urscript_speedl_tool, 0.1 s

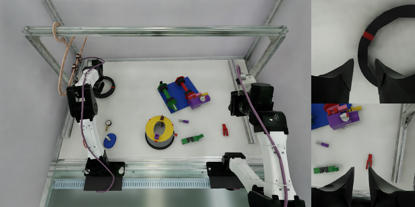R 314 698 391, -8 67 74, 99 -1 11, 26. L -397 922 626, -50 86 11, 17 -3 98, 37. Camera 969, -3 86 51, 100 4 0

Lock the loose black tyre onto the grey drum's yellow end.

speedl(in_tool([0.000, 0.000, 0.000, 0.00, 0.00, 0.00]), a=5) # right
rq_move(180) # right
speedl(in_tool([-0.001, -0.001, 0.004, 0.00, 0.00, 0.00]), a=5) # left
rq_move(147) # left
